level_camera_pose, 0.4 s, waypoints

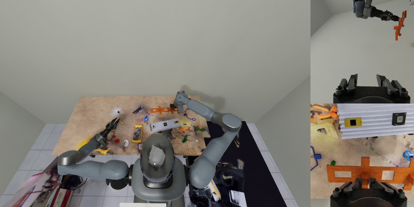R 134 998 728, -15 91 38, -99 -11 -13, 16. L -363 962 595, 67 -44 60, 28 90 34, 45. Camera 1254, -2 78 62, 100 3 0
R534750432485591538401489487016 L409741399567456560528590534045

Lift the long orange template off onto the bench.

R535774465481588543405494470000 L409741399567456559528590534046
